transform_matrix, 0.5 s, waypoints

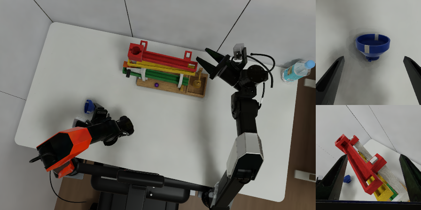R 492 -125 297, 44 90 -2, 73 -37 -57, 71. L 240 257 68, 45 66 -61, 87 -18 45, 85. Camera 163 -35 1047, 17 3 -98, 21 -98 1
right matrix: 0.521 0.731 0.440 0.492 -0.234 -0.373 0.898 -0.125 0.820 -0.571 -0.023 0.297; gripper: 0.071
left matrix: -0.185 0.875 0.448 0.240 0.732 -0.181 0.657 0.257 0.655 0.449 -0.607 0.068; gripper: 0.085

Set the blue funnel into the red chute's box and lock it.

right matrix: 0.520 0.732 0.440 0.492 -0.235 -0.372 0.898 -0.125 0.821 -0.570 -0.022 0.297; gripper: 0.072
left matrix: -0.194 0.872 0.449 0.265 0.736 -0.173 0.654 0.293 0.648 0.458 -0.608 0.034; gripper: 0.087
